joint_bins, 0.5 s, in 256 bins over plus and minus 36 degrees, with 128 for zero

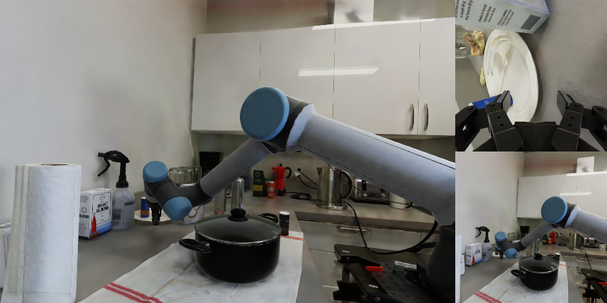R joints -199 -23 62 -166 -121 -236, 855 -291 55, 32 -66 -68, -30 61 -73, 62. Camera 401 528 320, 21 -98 0, -98 -21 4

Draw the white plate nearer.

129 122 132 131 128 129 187
